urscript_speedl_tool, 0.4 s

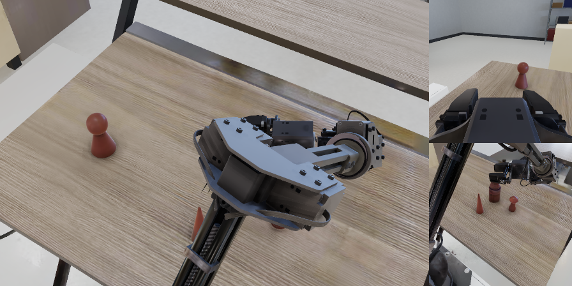R 23 473 378, -98 13 13, 13 1 99, 49. Camera 585, 0 78 63, 100 0 0

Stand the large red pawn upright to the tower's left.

speedl(in_tool([0.039, 0.030, 0.094, -0.06, -0.59, 0.03]), a=5)
rq_move(0)
